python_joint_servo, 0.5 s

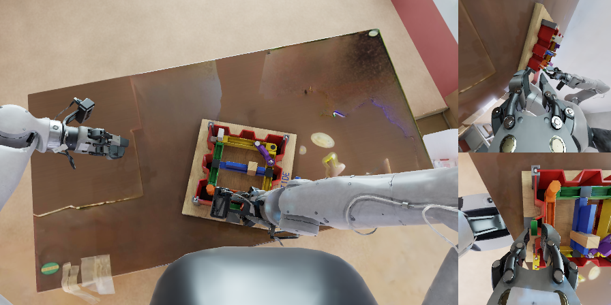R joints 32 -71 -55 -119 5 7 10, 303 -3 122, 10 50 -86, 99 -15 3, 23. L joints -148 32 152 -60 -47 0 -78, 444 303 171, 7 -83 -56, 29 -52 81, 15. Camera 190 16 1005, 28 1 -96, 4 -100 0
right.servo_j([0.559, -1.240, -0.967, -2.073, 0.086, 0.114, 0.175])
right.gripper.move(0.023)
left.servo_j([-2.582, 0.556, 2.656, -1.050, -0.812, 0.002, -1.356])
left.gripper.move(0.015)

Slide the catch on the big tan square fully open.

right.servo_j([0.638, -1.197, -0.960, -2.107, 0.115, 0.032, 0.211])
left.gripper.move(0.016)
